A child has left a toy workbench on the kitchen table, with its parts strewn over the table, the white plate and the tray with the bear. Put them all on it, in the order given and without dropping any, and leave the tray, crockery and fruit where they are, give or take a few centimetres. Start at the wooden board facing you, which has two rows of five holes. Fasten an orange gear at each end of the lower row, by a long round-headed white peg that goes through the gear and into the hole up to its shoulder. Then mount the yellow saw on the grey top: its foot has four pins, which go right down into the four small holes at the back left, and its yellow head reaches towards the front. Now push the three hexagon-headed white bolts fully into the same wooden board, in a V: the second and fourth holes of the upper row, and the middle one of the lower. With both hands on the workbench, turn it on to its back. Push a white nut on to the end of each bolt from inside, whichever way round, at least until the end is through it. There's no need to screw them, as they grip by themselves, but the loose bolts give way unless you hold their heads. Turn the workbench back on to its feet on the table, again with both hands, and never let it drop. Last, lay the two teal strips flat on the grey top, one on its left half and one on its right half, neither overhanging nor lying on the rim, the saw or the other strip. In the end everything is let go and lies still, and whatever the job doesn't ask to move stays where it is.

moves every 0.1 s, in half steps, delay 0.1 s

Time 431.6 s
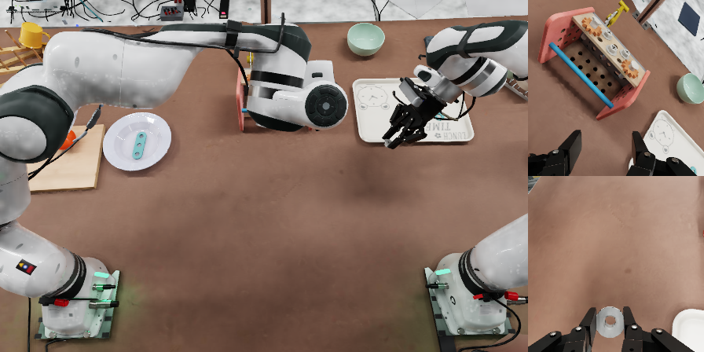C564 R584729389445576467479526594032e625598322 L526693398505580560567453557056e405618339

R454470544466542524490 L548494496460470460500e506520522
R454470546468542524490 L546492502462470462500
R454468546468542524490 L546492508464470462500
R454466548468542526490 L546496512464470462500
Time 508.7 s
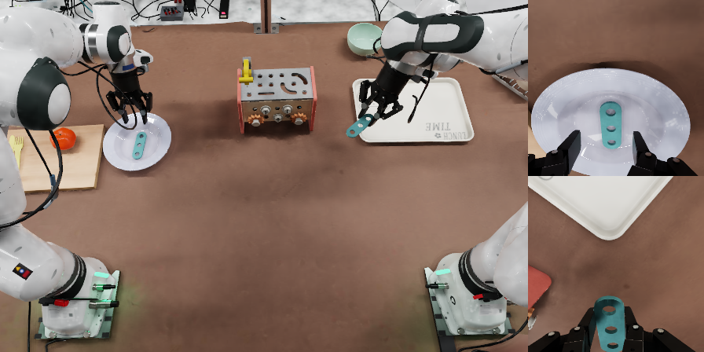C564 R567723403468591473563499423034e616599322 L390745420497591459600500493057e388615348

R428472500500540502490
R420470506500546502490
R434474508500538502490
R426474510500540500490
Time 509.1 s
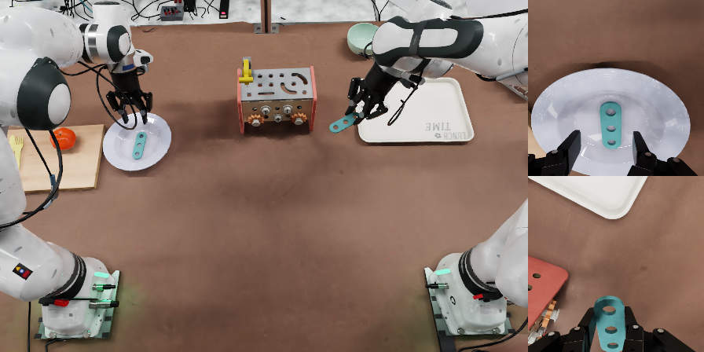C564 R557720403464591480547500412034e617598319 L390745420497591459600500493057e388615348

R420474514500544500490
R432476514500538502490
R424476518500540502490
R418474526500544502490
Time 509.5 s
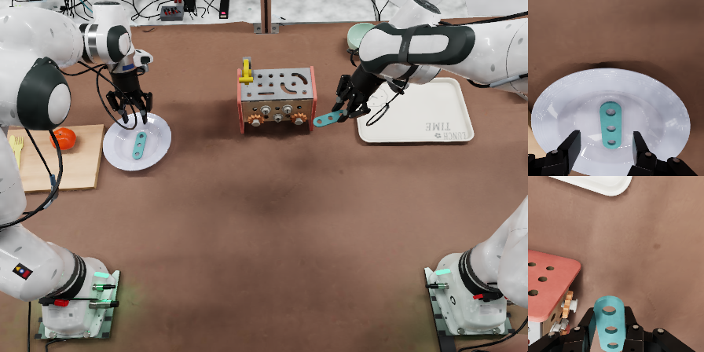C564 R547718404461591487530500405034e616598318 L390745420497591459600500493057e388615348

R430476526500538502490
R422476534500540502490
R416478542500542502490
R424482544500538500490
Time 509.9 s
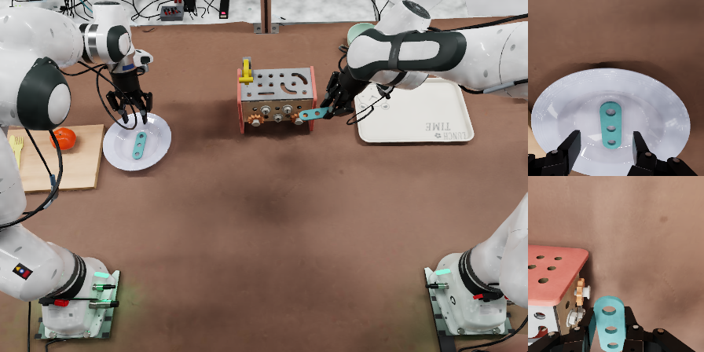C564 R537715406459591495512500401034e614598317 L390745420497591459600500493057e388615348

R416488550500538500490
R410492558500542500490
R418496558500538498490
R414498562500540498490
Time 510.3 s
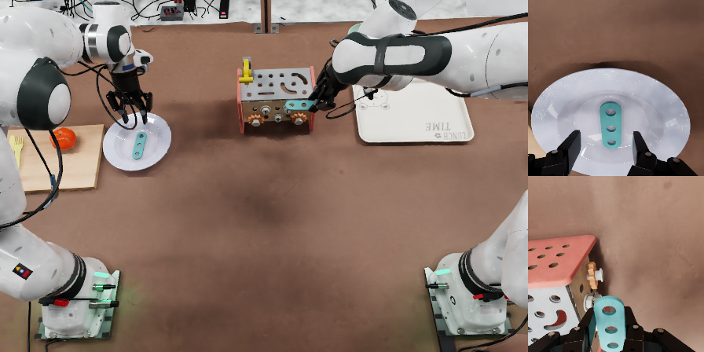C564 R528712411458591503493500400034e610599318 L390745420497591459600500493057e388615348

R410498568500540498490
R416496566502538498490
R420500566502534498490e436534532
R428504562502530498490e442534532
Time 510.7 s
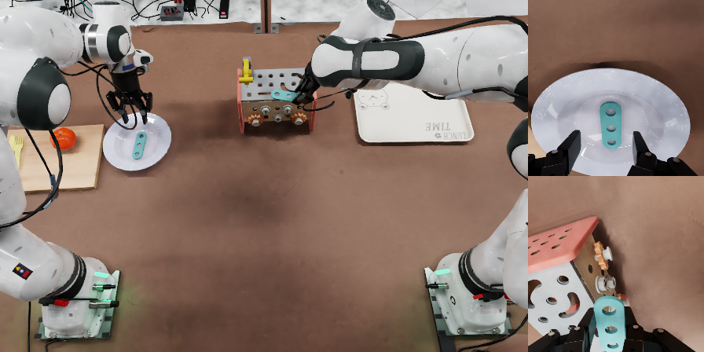C564 R518711416458590509477499403034e603602320 L390745420497591459600500493057e388615348

R440506558502526496490
R452506554502524496490
R466504546502516496490
R474510536502512496490
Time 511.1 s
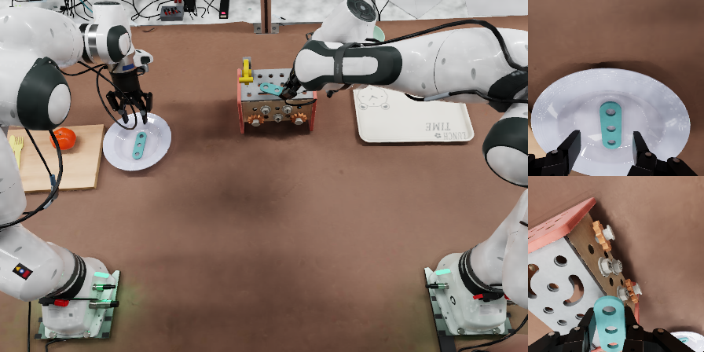C564 R509712422460590515463498407034e597605323 L390745420497591459600500493057e388615348

R482516528502508496490
R484520524502506496490
R486522522504504496490
R484522522504504498490
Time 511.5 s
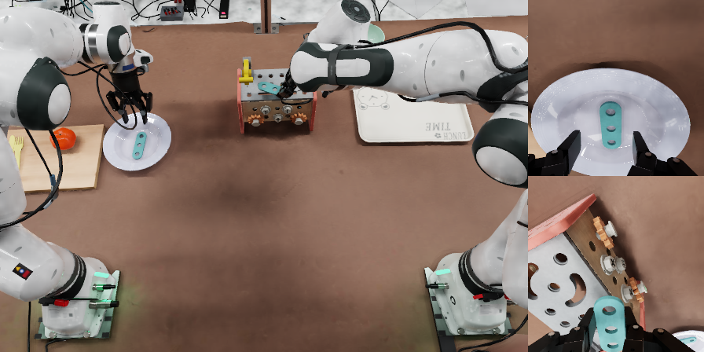C564 R508714424461591516460499408034e594607324 L390745420497591459600500493057e388615348

R484520522
R484518520
R484512518
R484506518
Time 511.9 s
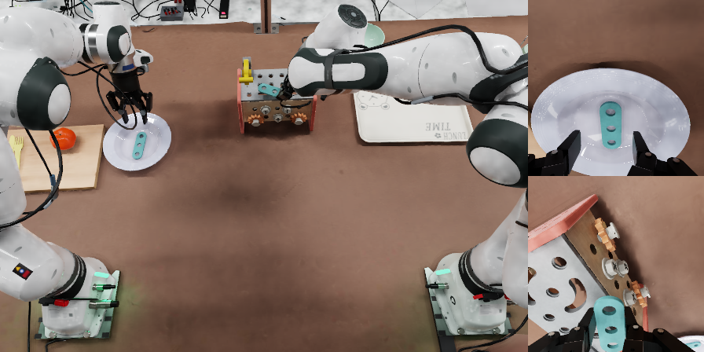C564 R508717424462591517460500408034e593608324 L390745420497591459600500493057e388615348

R484502518
R484500518
R484500516
R488502512
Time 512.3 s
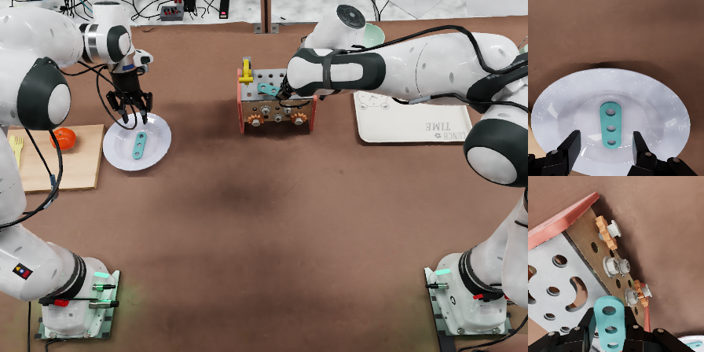C564 R507717425462591517460500408034e593608325 L390745420497591459600500493057e388615348

R492504506
hold
hold
R502498498
